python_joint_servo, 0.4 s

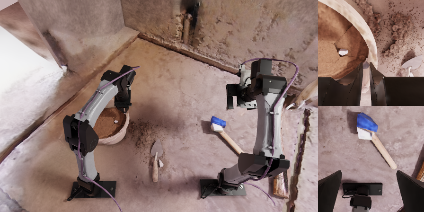R joints -10 86 110 -88 -4 -9, 272 -352 303, 44 0 -90, 0 -100 0, 87. L joints -24 111 112 -81 -8 -25, 341 166 184, 21 5 -98, 2 -100 -5, 10. Camera -161 -7 965, 56 0 -83, -1 -100 -1
right.servo_j([-0.180, 1.501, 1.911, -1.535, -0.078, -0.158])
right.gripper.move(0.087)
left.servo_j([-0.423, 1.939, 1.956, -1.412, -0.134, -0.431])
left.gripper.move(0.010)

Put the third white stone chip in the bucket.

left.servo_j([-0.266, 1.803, 1.778, -1.304, -0.066, -0.251])
left.gripper.move(0.000)
